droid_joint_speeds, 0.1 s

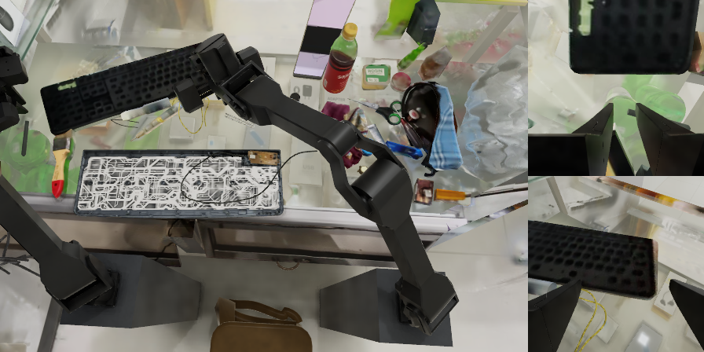R joints 46 135 107 -10 10 7, 462 131 82, 66 45 -61, 57 -82 1, 85. L joints 36 133 116 -76 10 99, 373 545 51, 6 -16 -98, -89 -45 2, 21. Camera -26 -10 785, 34 1 -94, 5 -100 1

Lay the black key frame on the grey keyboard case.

[-0.12, 0.45, 0.20, 0.68, 0.01, 0.52, 0.00, 0.00, 0.00, 0.00, 0.00, 0.00, 0.00, 0.76]
